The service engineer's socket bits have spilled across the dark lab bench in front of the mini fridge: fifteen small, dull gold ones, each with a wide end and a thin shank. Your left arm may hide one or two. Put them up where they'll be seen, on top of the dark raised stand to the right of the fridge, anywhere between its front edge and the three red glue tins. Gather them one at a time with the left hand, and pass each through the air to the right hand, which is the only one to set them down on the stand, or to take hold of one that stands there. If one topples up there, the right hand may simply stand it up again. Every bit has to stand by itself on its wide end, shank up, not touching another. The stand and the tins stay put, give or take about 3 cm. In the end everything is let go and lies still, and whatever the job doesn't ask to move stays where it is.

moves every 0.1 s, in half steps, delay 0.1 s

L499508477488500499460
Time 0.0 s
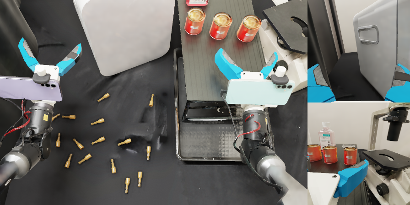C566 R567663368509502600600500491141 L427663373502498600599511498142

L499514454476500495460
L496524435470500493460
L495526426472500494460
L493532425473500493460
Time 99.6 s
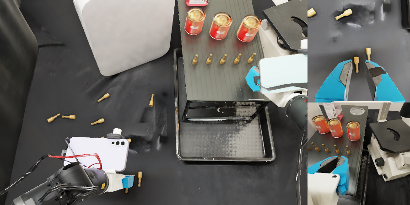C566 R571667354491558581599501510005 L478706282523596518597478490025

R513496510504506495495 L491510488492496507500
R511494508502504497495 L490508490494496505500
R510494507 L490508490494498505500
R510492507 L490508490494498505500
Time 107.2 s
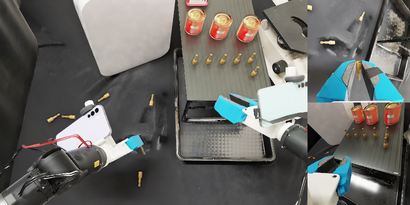C566 R545667330456558569590532531026 L490685305542580543575443534011

R419508458493488520500 L545472551516476447490
R421508456490488520500 L533474537488450436490
R421508456490488520500 L522470524459428425490
R419508458490486520500 L514466515436410415490
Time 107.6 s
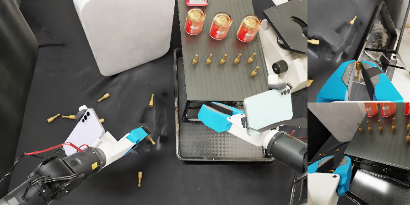C566 R534668324447556563584540536026 L495686311551568552550427547011

R420510461490486520500 L510466510428406412490
R421510462490486520500 L508470509427404411490
R426510465490488520500 L507472508429410415490
R446506475493492517500 L507472508450434436490
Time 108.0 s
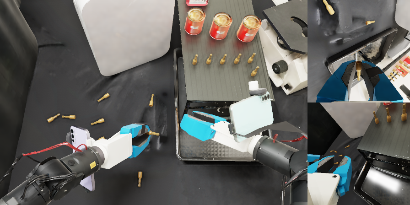C566 R521671318436554555577549541026 L495685312552568552485447583011

R456504482494494515500 L507470510460444446490
R461504486492494514500 L507468510465450449490
R462506487492494514500 L507470510467452451490
R467508488493494512500 L507470510474460458490
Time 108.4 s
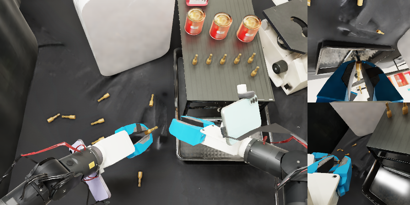C566 R514671316431551551572555543026 L495685313552568552446479582011

R476510489493496510500 L507470510482470467490
R480510493493496510500 L507470510494480478490
R479510495493496510500 L507470510501490486490
R478510493493496510500 L506470512506494489490
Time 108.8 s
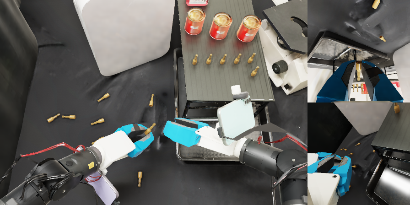C566 R510672315428549548569558544026 L494685313552568552432497573011

R476510492493494510500 L507470510508500493490
R478510493491494508500 L507470508508500493490
R485510494492496507500 L507470508508500493490
R489508494494498505500 L507472508508500493490
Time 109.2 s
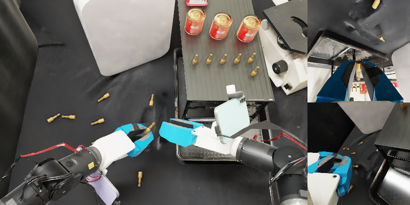C566 R507673314425548545566561545026 L494684313552568552431497572011

R494504495495500506500 L505480506505500494490
R494504495496500505500 L505490504
R495504496496500505500
R495506496495500504500
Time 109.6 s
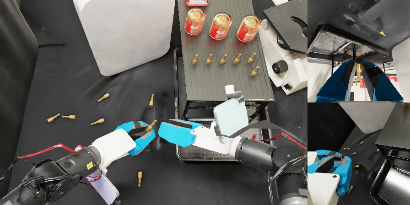C566 R507673314424547545565562545026 L496681314554565554432497573011

R496504495
R498504496
R497502498
hold
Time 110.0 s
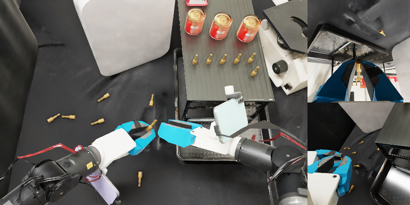C566 R506673314424547544565563544026 L496681314554564554431497573011

hold
hold
hold
R481508509
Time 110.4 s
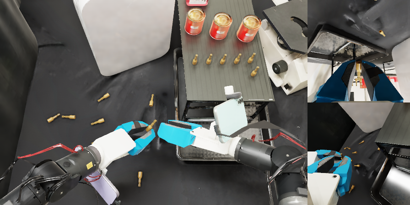C566 R506673314424547544564563543026 L495681314554565554431497573011

R463516517
R461520523
R468520526
R485512521503502500494
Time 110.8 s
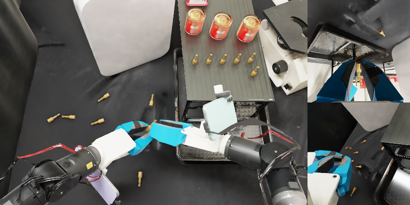C566 R500676315423547542563565543026 L495681314554565554431497573011

R496506515504502498494
R501502508
R504502508
R504502505
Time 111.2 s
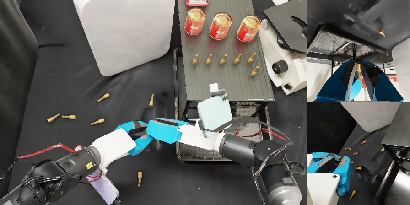C566 R498677316423547543563565543021 L495681314554565554431497573011

R504502505
R504500505503500500494
R503500502501500498494
hold
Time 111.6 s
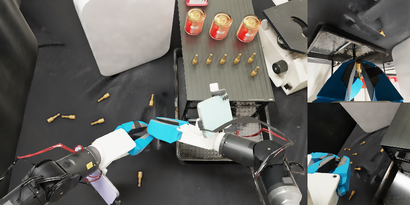C566 R499677317423547543564564544017 L495681314554565554431497573011

hold
hold
hold
R500500500500500500484
R500500500500500500484
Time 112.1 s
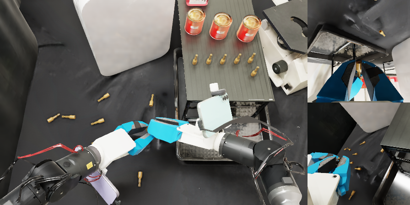C566 R499677317423547543563564544011 L495681314554565554431497573011

R500500500500500500495
R500500500500500500495
R500500500500500500495
L500500500500500500516
L500500500500500500516
L500500500500500500512
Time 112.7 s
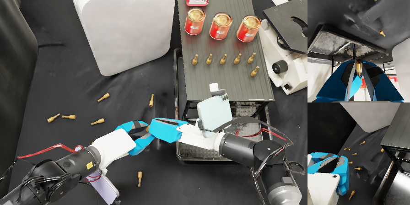C566 R499677317423547543563564544005 L495681314554565554431497573019

hold
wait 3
R508490499 L490488490
R517482500 L480478480
R533472509505506494495 L471478476494502511500
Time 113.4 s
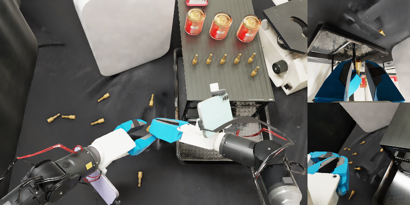C566 R499677317423548543564564543005 L495680314555564554431497573025

R541462518512510487495 L465488477487504520500
R551460525515514484495 L456500482484506525500
R561462532514516481495 L447512488484506528500
R567468540514518481495 L446530490483510530500
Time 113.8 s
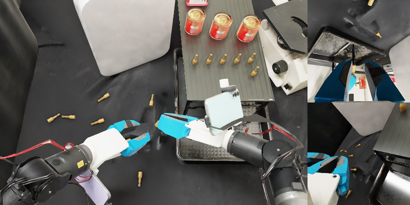C566 R506673320429551549570558542005 L490676312550570551432495573025

R572470541514516481495 L448538489480510527500
R573472542513516482495 L452542492481508523500
R573472542512514484495 L455542494483508523500
R571474538512512484495 L456542495483508520500
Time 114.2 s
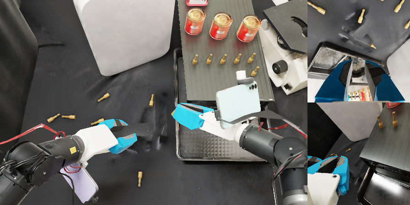C566 R517669326439554558579548539005 L481680312542580543436492576025

R570478537512512484495 L457542498483508520500
R568486536509510484495 L458542496484508518500
R567490537507510483495 L460542497484508518500
R569490538507510483495 L460544497483508517500
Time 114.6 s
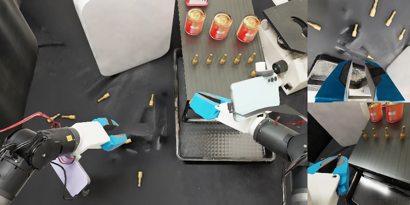C566 R529665332448555565585539535005 L474685313535586537438491578025

R570490540509510482495 L460544497484508515500
R573490542509510482495 L461544496484510515500
R575492543509510482495 L462544497483510517500
R577494547510512480495 L465544497483508517500
